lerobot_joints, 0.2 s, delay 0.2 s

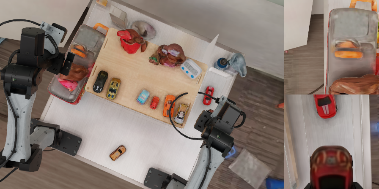R joints -8 76 59 -60 -7 -1, 263 -246 137, 24 8 -97, -9 -99 -11, 28. L joints 13 77 97 -84 7 12, 274 272 313, 46 -2 -89, -1 -100 1, 98. Camera 181 -43 1567, 5 2 -100, 38 -93 0
{"right_j1.pos": -8.0, "right_j2.pos": 75.8, "right_j3.pos": 59.0, "right_j4.pos": -59.9, "right_j5.pos": -6.5, "right_j6.pos": -0.8, "right_grip.pos": 29, "left_j1.pos": 12.8, "left_j2.pos": 76.7, "left_j3.pos": 97.2, "left_j4.pos": -83.8, "left_j5.pos": 6.9, "left_j6.pos": 11.8, "left_grip.pos": 100}

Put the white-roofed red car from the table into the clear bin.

{"right_j1.pos": -4.7, "right_j2.pos": 80.3, "right_j3.pos": 50.4, "right_j4.pos": -48.9, "right_j5.pos": -6.7, "right_j6.pos": -1.5, "right_grip.pos": 0, "left_j1.pos": 12.8, "left_j2.pos": 76.7, "left_j3.pos": 97.2, "left_j4.pos": -83.8, "left_j5.pos": 6.9, "left_j6.pos": 11.8, "left_grip.pos": 100}
